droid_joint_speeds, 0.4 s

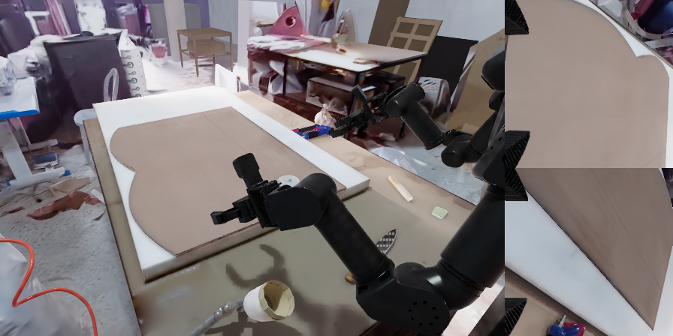R joints -19 -19 -9 -113 11 73 44, 581 -337 161, 76 23 -61, 27 -96 -2, 105. L joints -17 27 9 -113 13 72 -25, 582 346 167, 78 -20 -59, -24 -97 1, 105. Camera 129 820 716, 52 -67 -53, -79 -61 0

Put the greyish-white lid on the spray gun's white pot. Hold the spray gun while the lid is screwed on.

[-0.06, -0.27, 0.34, -0.07, -0.01, 0.02, 0.18, 0.00, -0.07, 0.04, 0.38, 0.09, 0.16, 0.31, -0.18, 0.00]
